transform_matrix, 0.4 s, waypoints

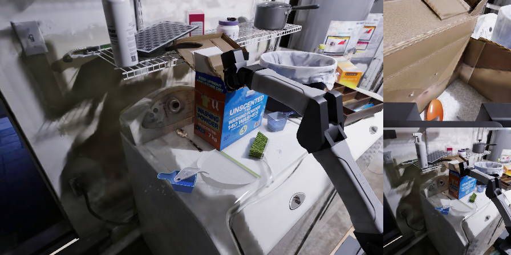R 623 -154 171, 62 -66 -43, -70 -71 8, 26. Camera 86 482 564, 65 -51 -57, -61 -79 1
matrix: 0.352 -0.703 0.618 0.623 -0.253 -0.707 -0.660 -0.154 0.901 0.076 -0.427 0.171; gripper: 0.026

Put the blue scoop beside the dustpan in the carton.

matrix: 0.336 -0.599 0.727 0.628 -0.175 -0.798 -0.577 -0.139 0.926 0.066 -0.373 0.218
